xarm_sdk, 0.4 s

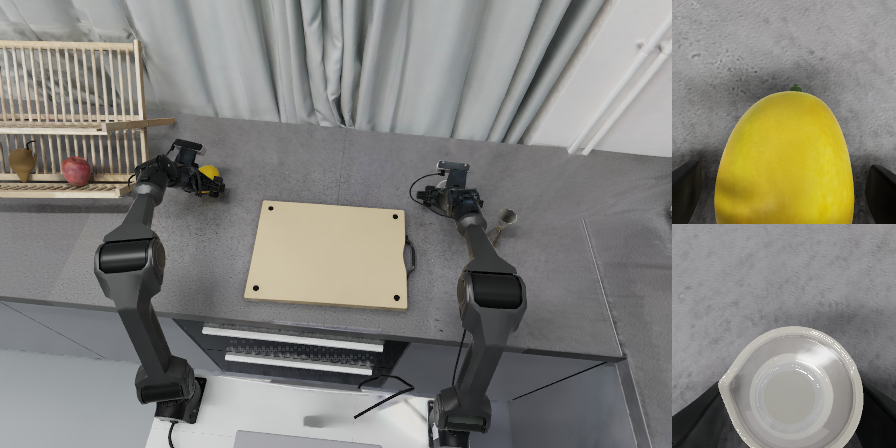R 530 -291 21, 62 -6 -78, -8 -100 1, 70. L 509 352 23, 53 -13 -84, -22 -97 1, 91. Camera -126 -37 883, 53 3 -85, 9 -100 2
right.set_servo_cartesian([530.0, -291.3, 21.4, 179.4, -38.8, -4.3])
right.set_gripper_position(594)
left.set_servo_cartesian([509.2, 352.2, 23.3, 179.6, -33.2, -12.6])
left.set_gripper_position(772)

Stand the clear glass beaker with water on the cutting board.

right.set_servo_cartesian([533.9, -293.9, 28.1, 180.0, -39.5, -5.2])
right.set_gripper_position(407)
left.set_servo_cartesian([512.7, 349.3, 28.8, 180.3, -33.6, -14.2])
left.set_gripper_position(703)
